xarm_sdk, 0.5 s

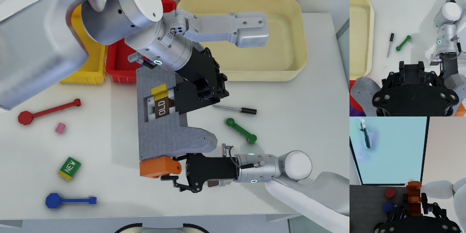R 310 -3 195, -6 99 10, -100 -6 -7, 24. L 437 -90 317, 3 -60 -80, -100 -9 2, 24. Camera 162 5 857, 37 -3 -93, 2 -100 3
right.set_servo_cartesian([310.2, -3.3, 195.5, -34.8, 82.7, 58.7])
right.set_gripper_position(293)
left.set_servo_cartesian([437.2, -90.2, 316.7, 178.2, -37.1, -83.8])
left.set_gripper_position(287)

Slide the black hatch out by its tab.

right.set_servo_cartesian([310.1, -3.5, 195.6, -35.2, 82.7, 58.4])
right.set_gripper_position(0)
left.set_servo_cartesian([437.8, -89.0, 317.4, 178.4, -37.0, -83.8])
left.set_gripper_position(488)
